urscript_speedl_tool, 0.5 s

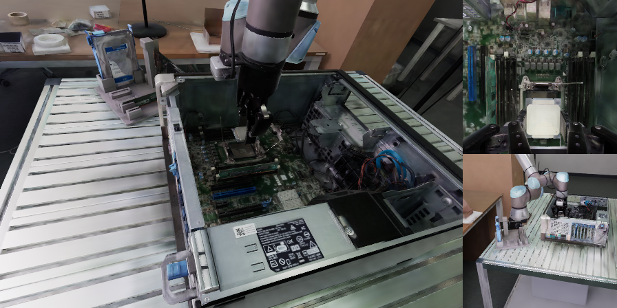R 76 330 390, 0 100 0, -28 0 96, 44. Camera 417, 9 72 69, 99 -13 0

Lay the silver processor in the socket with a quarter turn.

speedl(in_tool([-0.001, 0.001, 0.055, 0.00, 0.00, 0.00]), a=5)
rq_move(243)
